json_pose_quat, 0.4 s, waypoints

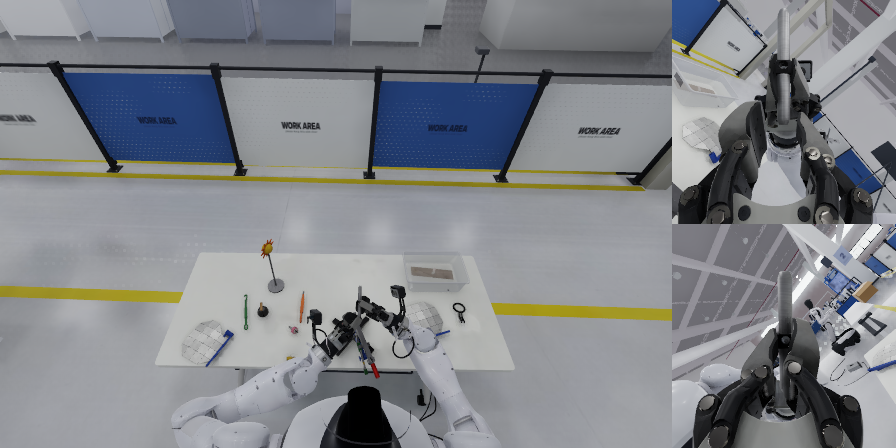R 442 -26 402, 24 83 51, 60 28 -75, 14. L 403 -16 372, 67 -69 28, -60 -29 75, 29. Camera -101 44 1323, 70 2 -71, 3 -100 0
{"right": {"position": [0.442, -0.026, 0.402], "rotation": [0.799, -0.493, -0.061, -0.339], "gripper": 0.014}, "left": {"position": [0.403, -0.016, 0.372], "rotation": [0.597, 0.600, 0.030, 0.531], "gripper": 0.029}}

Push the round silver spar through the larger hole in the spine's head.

{"right": {"position": [0.443, -0.026, 0.401], "gripper": 0.000}, "left": {"position": [0.403, -0.017, 0.373], "rotation": [0.599, 0.600, 0.029, 0.529], "gripper": 0.000}}
